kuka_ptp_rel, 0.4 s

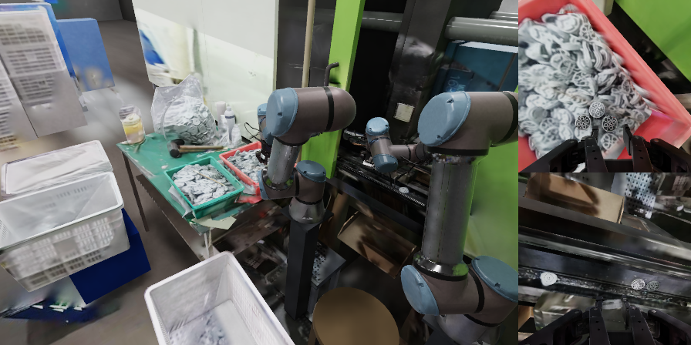R joints 142 -69 111 -159 -109 33, 360 235 132, 53 14 -84, -26 97 0, 29. L joints 150 -118 151 -129 -97 -169, 41 581 89, 16 4 -99, 75 -66 9, 38. Camera -730 -274 823, 52 65 -56, 78 -63 0

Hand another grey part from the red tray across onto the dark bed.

R: PTP_REL {A1 1.33, A2 2.97, A3 -2.93, A4 1.90, A5 -2.52, A6 5.60}
R: GRIP(17.7)
L: PTP_REL {A1 -0.99, A2 2.61, A3 1.66, A4 -4.08, A5 0.52, A6 -0.94}
L: GRIP(37.4)
